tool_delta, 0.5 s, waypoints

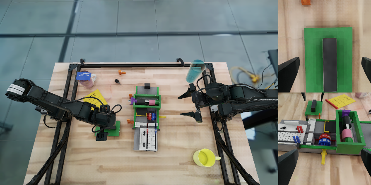R 206 743 268, -85 53 -2, -2 0 100, 81. L -174 869 196, 29 96 -1, -2 0 -100, 80. Camera 937, -1 91 42, 100 1 0

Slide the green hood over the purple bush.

R500500500500500500501 L503500541500500500461
